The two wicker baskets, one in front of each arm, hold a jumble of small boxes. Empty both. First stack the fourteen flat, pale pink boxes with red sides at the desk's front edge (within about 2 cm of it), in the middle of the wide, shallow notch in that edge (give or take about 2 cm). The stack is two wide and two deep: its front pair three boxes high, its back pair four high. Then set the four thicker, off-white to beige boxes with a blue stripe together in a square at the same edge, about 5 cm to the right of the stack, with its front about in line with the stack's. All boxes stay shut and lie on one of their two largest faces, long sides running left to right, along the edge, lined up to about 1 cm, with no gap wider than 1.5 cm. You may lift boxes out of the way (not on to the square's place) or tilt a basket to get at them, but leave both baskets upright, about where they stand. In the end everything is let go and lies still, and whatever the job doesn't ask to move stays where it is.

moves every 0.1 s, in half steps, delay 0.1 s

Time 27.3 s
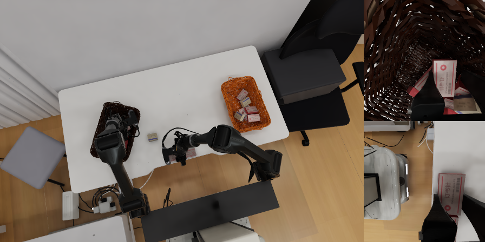C573 R496851314484598488473507596038 L427843350499599513538513408053

L499498512
L500498508
L499498506
L499498504
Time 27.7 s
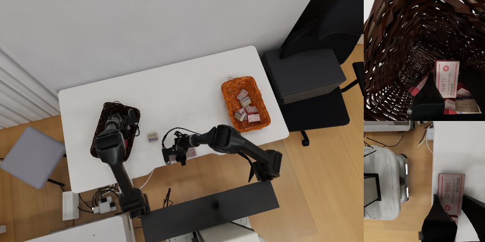C573 R495851314484598488473507596038 L427843351499599515539515409053

hold
hold
hold
R500500500500500500514 L500500500500500500460
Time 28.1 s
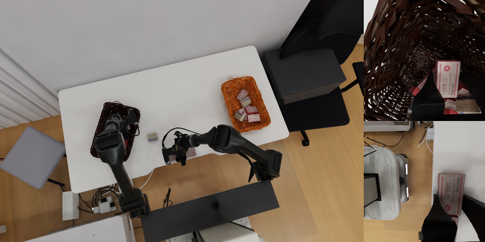C573 R496851314484598488473507596038 L427843351498599516539515409053

R500500500500500500512 L500500500500500500460
R500500500500500500510 L500500500500500500462
L500500500500500500463
L500500500500500500463
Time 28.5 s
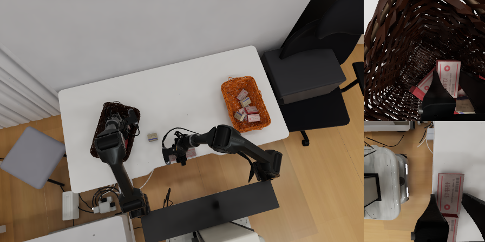C573 R496851314484598488473507596049 L427843351498599516539515409038

L500500500500500500463
R504492499 L501488496
R507484498499500498500 L499476494496500499490
R507466498 L498444493
R502448499 L497412495
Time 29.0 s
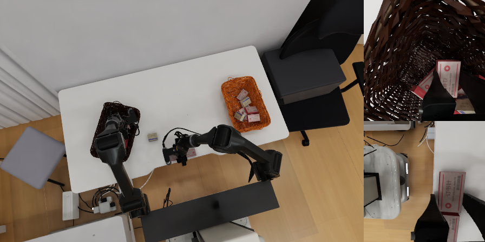C573 R496851314484598488474508596049 L427842352499599516539515409038

R523412514499496496500 L519392496499502496490
R546382530500492492500 L540384497501504494490
R572374552501492488500 L572406491500506492490
R584378568501492486500 L597430489498506489490
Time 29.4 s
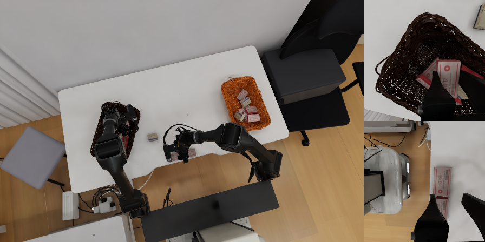C573 R499836317485598488473508596049 L430826352501599517538515409038

R595414593500492484500 L618460481498506489490
R601444611500490484500 L628480472497504489490
R604476624497490485500 L631494462494504490490
R605490628497490487500 L630498457494504490490
